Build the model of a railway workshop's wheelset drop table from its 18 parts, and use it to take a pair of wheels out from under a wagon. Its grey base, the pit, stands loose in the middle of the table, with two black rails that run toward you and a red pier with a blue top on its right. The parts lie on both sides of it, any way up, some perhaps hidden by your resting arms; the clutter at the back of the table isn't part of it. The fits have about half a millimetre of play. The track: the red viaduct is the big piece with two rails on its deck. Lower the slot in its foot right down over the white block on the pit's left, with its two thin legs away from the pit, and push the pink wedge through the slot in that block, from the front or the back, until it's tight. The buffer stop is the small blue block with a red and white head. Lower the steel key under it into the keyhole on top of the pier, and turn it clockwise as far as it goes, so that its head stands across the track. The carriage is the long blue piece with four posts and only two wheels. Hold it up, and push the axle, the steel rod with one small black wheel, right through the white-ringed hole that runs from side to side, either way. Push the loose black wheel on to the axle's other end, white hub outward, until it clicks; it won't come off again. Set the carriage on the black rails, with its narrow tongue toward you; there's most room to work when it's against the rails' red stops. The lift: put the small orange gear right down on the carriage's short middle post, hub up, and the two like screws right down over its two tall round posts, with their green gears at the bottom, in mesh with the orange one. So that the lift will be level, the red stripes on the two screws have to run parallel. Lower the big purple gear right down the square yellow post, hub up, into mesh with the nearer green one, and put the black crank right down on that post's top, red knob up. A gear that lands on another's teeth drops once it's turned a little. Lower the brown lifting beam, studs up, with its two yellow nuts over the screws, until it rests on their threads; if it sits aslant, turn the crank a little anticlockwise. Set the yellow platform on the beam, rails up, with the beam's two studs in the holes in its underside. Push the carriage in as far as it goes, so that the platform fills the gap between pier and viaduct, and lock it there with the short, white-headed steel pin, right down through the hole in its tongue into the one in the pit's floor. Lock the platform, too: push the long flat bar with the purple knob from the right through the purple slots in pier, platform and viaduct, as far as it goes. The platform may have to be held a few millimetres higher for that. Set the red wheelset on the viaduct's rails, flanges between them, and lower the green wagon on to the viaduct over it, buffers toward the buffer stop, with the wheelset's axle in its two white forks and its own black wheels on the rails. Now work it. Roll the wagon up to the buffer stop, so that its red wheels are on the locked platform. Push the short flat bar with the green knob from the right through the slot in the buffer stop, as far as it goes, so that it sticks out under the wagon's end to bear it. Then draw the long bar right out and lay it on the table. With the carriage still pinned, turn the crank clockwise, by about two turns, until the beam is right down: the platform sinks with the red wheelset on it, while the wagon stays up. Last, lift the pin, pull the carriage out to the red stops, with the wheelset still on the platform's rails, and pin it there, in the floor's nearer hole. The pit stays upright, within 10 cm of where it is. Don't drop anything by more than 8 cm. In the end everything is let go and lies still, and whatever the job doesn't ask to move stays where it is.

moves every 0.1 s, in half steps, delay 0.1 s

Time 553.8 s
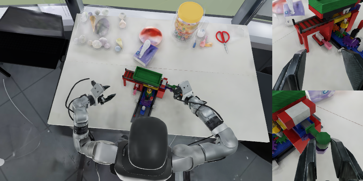C566 R554717348458552575587500549019e591679273 L477709338572537559563501422047e444712276

R484498503
R484498505
R482498506
R486498503
